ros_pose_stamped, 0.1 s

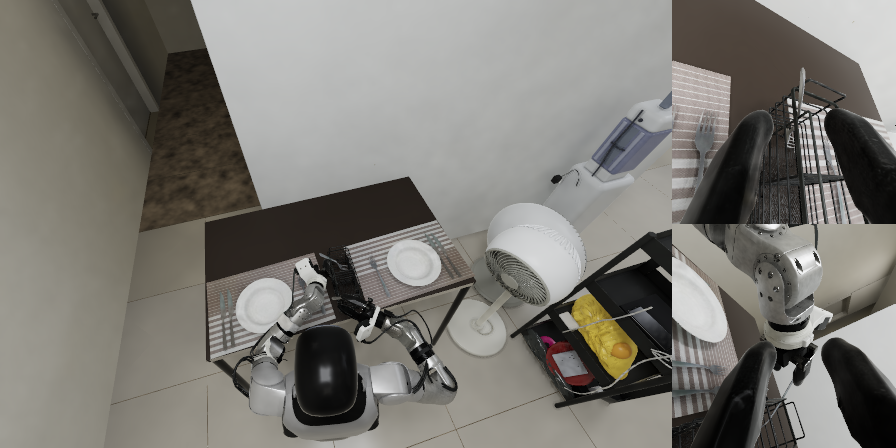R 238 -57 220, 50 86 10, 33 -29 90, 28. L 405 1 172, 90 -18 -39, 8 -83 56, 31. Camera -123 -26 1061, 62 -4 -79, -9 -100 -3
right_pose: {position: {x: 0.2381, y: -0.0567, z: 0.2200}, orientation: {x: 0.312, y: 0.594, z: 0.741, w: 0.028}}
right_gripper: {position: 0.0281}
left_pose: {position: {x: 0.4045, y: 0.0010, z: 0.1719}, orientation: {x: 0.812, y: 0.188, z: 0.504, w: 0.226}}
left_gripper: {position: 0.0310}

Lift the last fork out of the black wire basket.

right_pose: {position: {x: 0.2380, y: -0.0566, z: 0.2199}, orientation: {x: 0.312, y: 0.594, z: 0.741, w: 0.028}}
right_gripper: {position: 0.0289}
left_pose: {position: {x: 0.4083, y: 0.0006, z: 0.1780}, orientation: {x: 0.804, y: 0.195, z: 0.510, w: 0.237}}
left_gripper: {position: 0.0322}
